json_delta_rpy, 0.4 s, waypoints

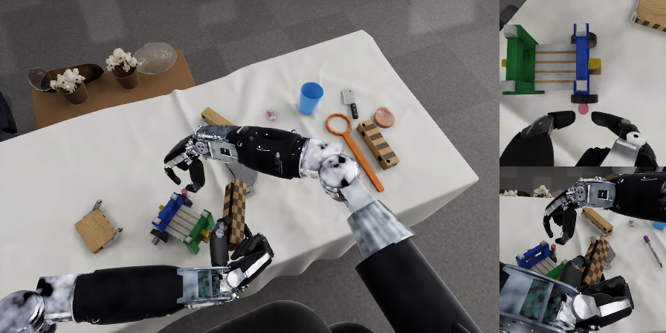R 451 15 86, -25 29 -93, 80 60 -3, 18, tips 27 22 142, 16 62 140, 2 26 75, -14 30 76, -32 34 79. L 303 -60 143, 90 -32 -29, -44 -65 -62, 29, tips -15 22 141, -5 74 136, 6 33 70, 22 35 69, 39 39 69. Camera 125 -7 764, 41 -18 -89, -39 -92 1

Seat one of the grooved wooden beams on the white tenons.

{"right": {"position": {"x": -17.2, "y": -30.9, "z": 49.5}, "rotation": {"roll": 3.1, "pitch": -13.3, "yaw": 0.6}, "grip": 0.32, "thumb": {"thumb_x": 0.1, "thumb_y": -2.4, "thumb_z": 0.7}, "index": {"index_x": 0.1, "index_y": 2.0, "index_z": 0.6}}, "left": {"position": {"x": 41.7, "y": -40.6, "z": -49.0}, "rotation": {"roll": 5.3, "pitch": -2.8, "yaw": -3.8}, "grip": 0.00, "thumb": {"thumb_x": 0.0, "thumb_y": -0.1, "thumb_z": 0.0}, "index": {"index_x": 0.0, "index_y": -0.2, "index_z": 0.0}, "ring": {"ring_x": 0.0, "ring_y": 0.0, "ring_z": -0.1}}}
